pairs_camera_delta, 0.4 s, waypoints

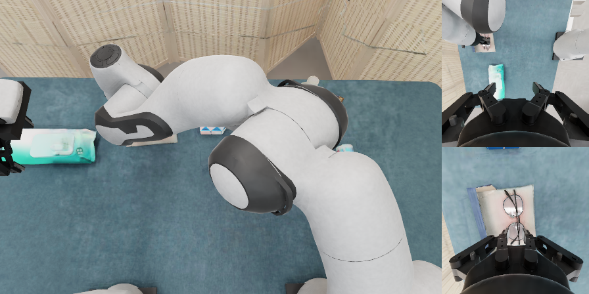R -242 -66 974, 0 38 92, -4 92 -38, 32. L -388 -1 630, 0 38 92, 3 92 -38, 85. Camera 903, 0 -39 -92

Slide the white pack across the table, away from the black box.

R: position x=+40 y=-14 z=-59 rotation rx=-0.4 ry=-0.1 rz=+0.4 grip=-1 | L: position x=+0 y=+0 z=+1 rotation rx=-0.2 ry=-0.2 rz=-0.1
